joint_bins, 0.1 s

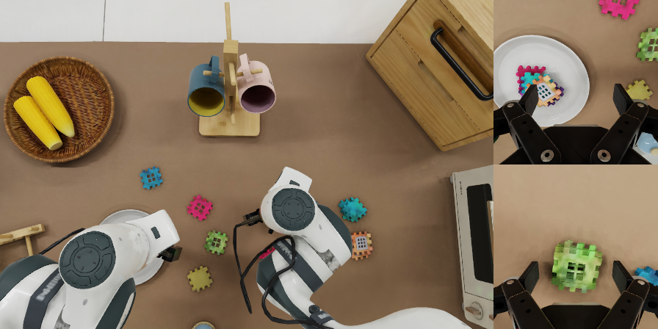R joints 10 22 22 -118 -11 139 22, 499 -66 15, 0 2 -100, 32 -95 -2, 87. L joints -13 -8 -12 -139 -2 131 -3, 433 213 116, -1 2 -100, -32 -95 -2, 87. Camera 487 4 911, 15 -1 -99, -2 -100 1

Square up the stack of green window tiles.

122 129 134 128 124 128 90 255 128 128 128 128 128 128 128 254
